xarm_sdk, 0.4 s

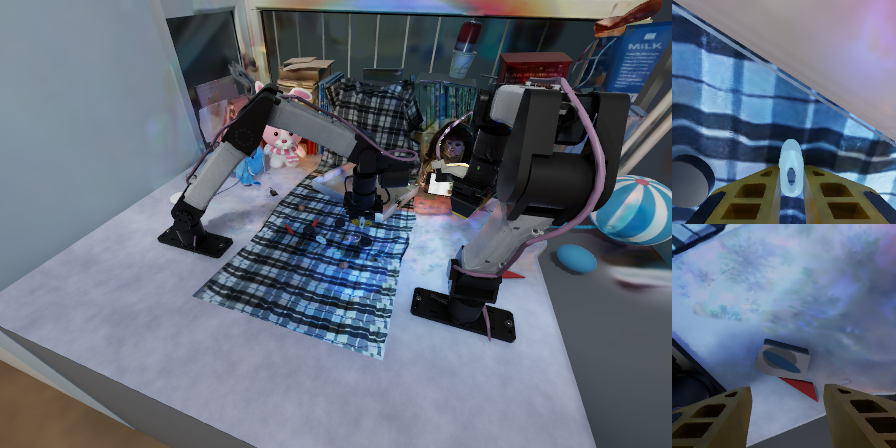R 182 -320 132, -1 -1 -100, 88 -48 0, 43. L 208 -67 14, 20 4 -98, 21 -98 0, 12. Camera -417 -215 532, 73 26 -63, 33 -94 -1
right.set_servo_cartesian([182.1, -320.1, 132.1, 180.0, 0.6, 61.2])
right.set_gripper_position(390)
left.set_servo_cartesian([207.6, -67.4, 14.4, -179.9, -11.9, 12.3])
left.set_gripper_position(110)

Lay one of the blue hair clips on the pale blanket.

right.set_servo_cartesian([180.8, -312.3, 130.4, 180.2, -0.1, 62.1])
right.set_gripper_position(392)
left.set_servo_cartesian([202.2, -64.2, 51.6, -180.1, -11.9, 12.3])
left.set_gripper_position(31)
